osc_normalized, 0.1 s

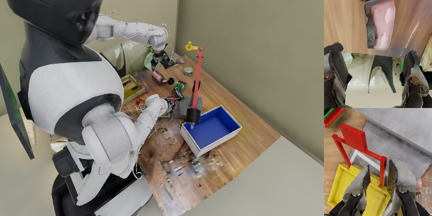R 423 -13 63, 65 19 -73, -11 -93 -34, 24. L 520 271 140, 2 5 -100, -100 -3 -2, 77. Camera -6 -477 919, 35 47 -81, 80 -60 0

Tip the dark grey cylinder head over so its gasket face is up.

[0.000, 0.000, 0.000, 0.000, 0.000, 0.000, 0.57, -0.003, 0.011, -0.012, 0.016, 0.004, -0.005, -0.29]
